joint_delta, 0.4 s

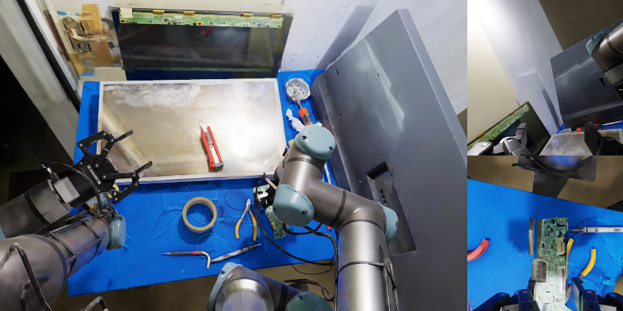R joints 58 -110 140 -109 -88 -39, 279 -228 83, -14 14 -98, -10 98 15, 46. L joints 81 -72 142 -250 -145 -155, 397 72 300, 44 -90 0, -81 -40 -43, 70. Camera 77 6 975, 37 -17 -91, -19 -98 10

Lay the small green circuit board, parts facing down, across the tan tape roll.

R584671231874636662490 L500500500500500500501
